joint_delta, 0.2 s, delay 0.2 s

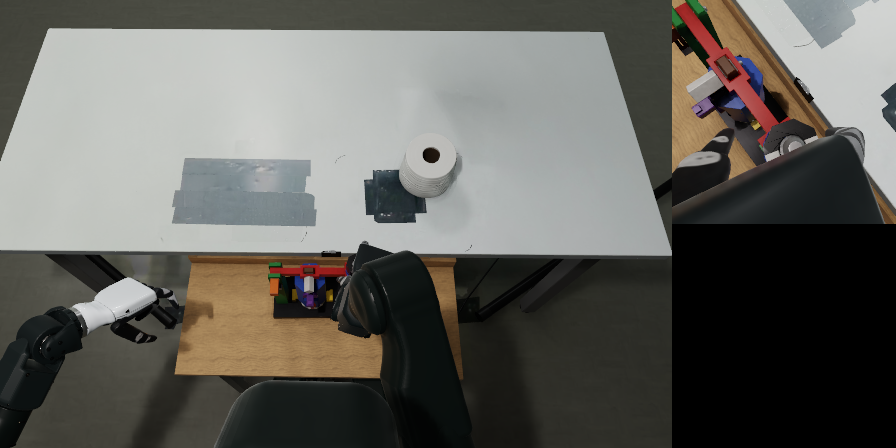R joints -128 -5 149 -19 126 8 -58, 466 -53 163, 35 40 -85, 82 -56 8, 70, tips -15 66 196, -7 148 189, -19 101 133, -40 110 125, -61 122 120. L joints -14 75 -2 -17 -8 -3 -45, 324 311 175, -34 -70 -63, 90 -45 2, 62, tips 62 75 159, 54 169 157, 50 112 118, 72 114 107, 94 120 97. Camera 77 -37 1145, 44 2 -90, 5 -100 0

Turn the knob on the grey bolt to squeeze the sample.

R541398515471230499511505t500500500i500500500 L500500500500500500500503t500501500i500499500m500500500r500500500
